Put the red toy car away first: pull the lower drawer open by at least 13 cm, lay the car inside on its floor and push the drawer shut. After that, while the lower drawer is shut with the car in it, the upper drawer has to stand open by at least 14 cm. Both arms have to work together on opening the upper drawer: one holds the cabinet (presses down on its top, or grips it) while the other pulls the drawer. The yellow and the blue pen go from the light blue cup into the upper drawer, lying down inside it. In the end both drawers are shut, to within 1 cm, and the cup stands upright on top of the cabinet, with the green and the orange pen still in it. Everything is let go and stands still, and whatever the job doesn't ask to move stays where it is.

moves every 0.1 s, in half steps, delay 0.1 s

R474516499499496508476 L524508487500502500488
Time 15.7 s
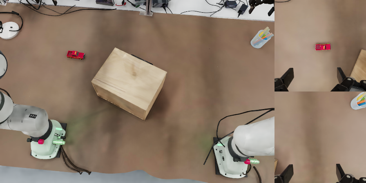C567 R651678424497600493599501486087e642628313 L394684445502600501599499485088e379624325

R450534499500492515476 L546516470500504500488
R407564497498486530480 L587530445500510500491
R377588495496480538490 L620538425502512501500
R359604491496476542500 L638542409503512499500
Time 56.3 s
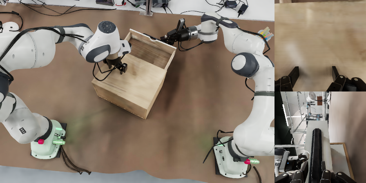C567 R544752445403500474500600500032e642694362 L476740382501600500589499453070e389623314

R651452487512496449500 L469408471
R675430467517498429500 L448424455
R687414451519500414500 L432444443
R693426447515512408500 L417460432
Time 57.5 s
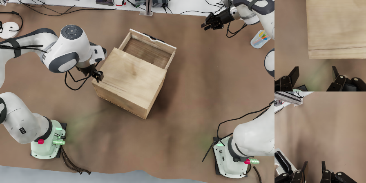C567 R612737458442580516579560490032e645643336 L449722360500600501589500455070e359626285

R687518486506564434500 L501492498
R686516488505564436500 L504492500
R685516489505562436500 L505490502
R683516493507562437500 L505490502
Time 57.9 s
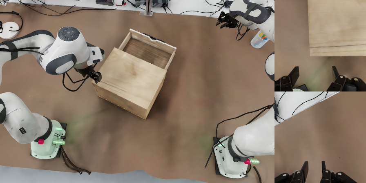C567 R638739463479592534587534464032e641638330 L447722359500600501589500455070e357627284

R683516498506562439500 L505490502
R684518502508562440500 L505490502
R685524509508564440500 L505494502
R685526518508564438500 L505498504
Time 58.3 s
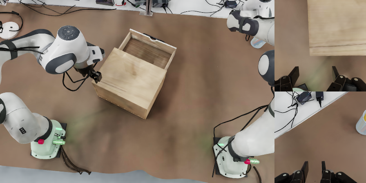C567 R663738466519590539577511437032e635639332 L448721359500600501589500455070e357626284

R687526528507562437500 L503500503
R688530535506558439500 L501502503
R690534536503556440500 L502502501
R697552536501550445500
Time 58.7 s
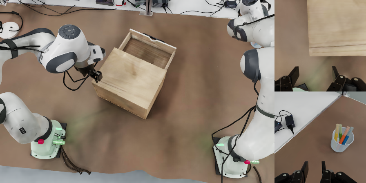C567 R686740471553578533555498416032e627649341 L448721360500600500589500455070e357626284

R704568535499546449500
R686574530497536457500
R672574523496528465500
R627552511496518476500
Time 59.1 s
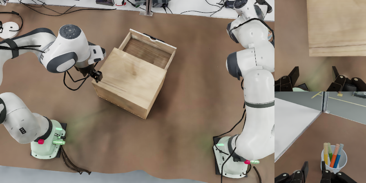C567 R708749477573565522535492407032e626668354 L448721360500600500589500455070e358626285

R589528498493512486500
R559508487493510492500
R543496478492508494500
R539496472491508496500
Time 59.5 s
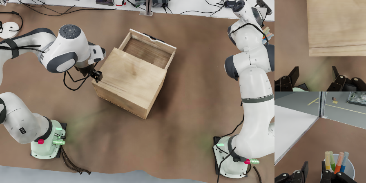C567 R716754481578559520531491405032e630680359 L448721360500600500589500455070e358626285

R541502468490508498500
R537506471492506499500
R529508480494502499500
R514506489
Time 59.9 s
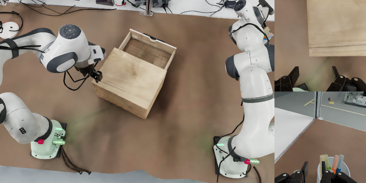C567 R720753478579559516527489404032e631680359 L448721360500600500589500455070e358626285

R502504495
R494502499
R491502500
R492502499
